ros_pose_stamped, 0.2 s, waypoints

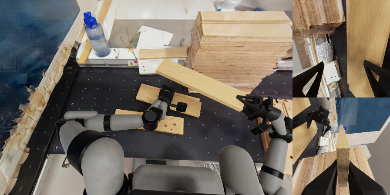R 316 -283 264, 46 89 5, 5 -8 100, 18. L 413 -30 120, 72 -37 -59, -57 17 -80, 88. Camera 43 61 738, 49 4 -87, 5 -100 -2
right_pose: {position: {x: 0.3162, y: -0.2827, z: 0.2642}, orientation: {x: 0.190, y: 0.663, z: 0.710, w: 0.144}}
right_gripper: {position: 0.0182}
left_pose: {position: {x: 0.4132, y: -0.0301, z: 0.1197}, orientation: {x: -0.504, y: 0.735, z: -0.399, w: 0.216}}
left_gripper: {position: 0.0885}

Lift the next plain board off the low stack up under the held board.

right_pose: {position: {x: 0.3155, y: -0.2824, z: 0.2653}, orientation: {x: 0.192, y: 0.664, z: 0.709, w: 0.143}}
right_gripper: {position: 0.0000}
left_pose: {position: {x: 0.3799, y: -0.0122, z: 0.0982}, orientation: {x: -0.512, y: 0.740, z: -0.382, w: 0.209}}
left_gripper: {position: 0.0900}
